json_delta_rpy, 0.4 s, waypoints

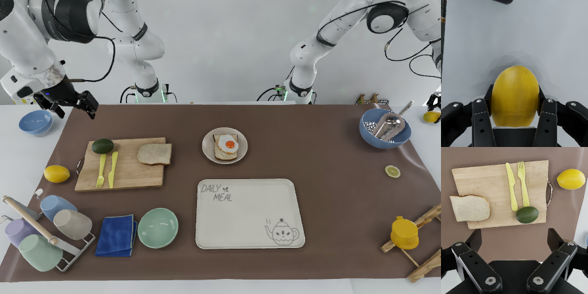R 532 -467 333, -13 -3 -99, -3 -100 4, 88. L 264 982 21, 0 0 -100, 96 28 0, 53. Camera 1065 -56 889, -59 2 -80, 2 100 1

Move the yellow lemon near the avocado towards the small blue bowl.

{"left": {"position": {"x": 0.5, "y": -10.7, "z": 155.0}, "rotation": {"roll": 0.0, "pitch": 0.1, "yaw": -2.4}, "grip": 0.15}}
